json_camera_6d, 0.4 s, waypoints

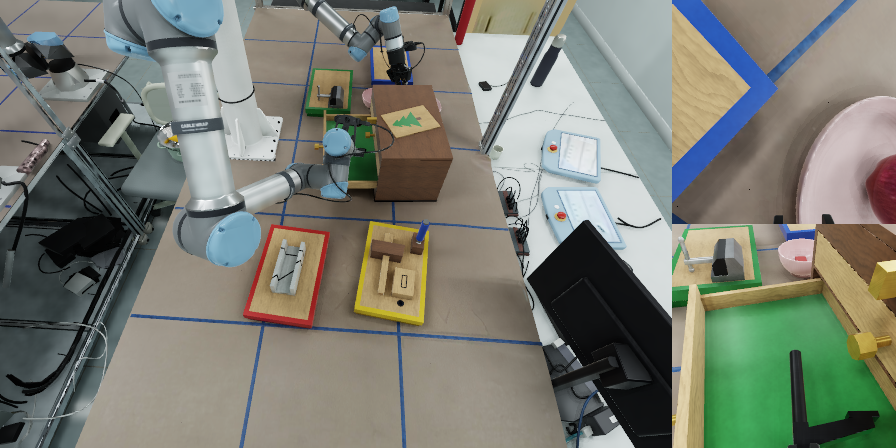R 44 -260 1249, 14 -11 98, 97 20 -12, 12. L 307 -628 1595, 29 79 54, 61 28 -74, 30. Camera 1006, 1 -57 -82
{"right": {"position": [0.044, -0.260, 1.249], "rotation": [0.179, -0.974, -0.135, 0.974, 0.195, -0.117], "gripper": 0.012}, "left": {"position": [0.307, -0.628, 1.595], "rotation": [0.737, -0.545, 0.400, 0.610, 0.279, -0.742], "gripper": 0.030}}

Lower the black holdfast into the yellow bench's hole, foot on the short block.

{"right": {"position": [0.051, -0.175, 1.166], "rotation": [-0.138, -0.987, 0.081, 0.954, -0.154, -0.258], "gripper": 0.000}, "left": {"position": [0.307, -0.628, 1.595], "rotation": [0.737, -0.545, 0.400, 0.610, 0.280, -0.742], "gripper": 0.030}}
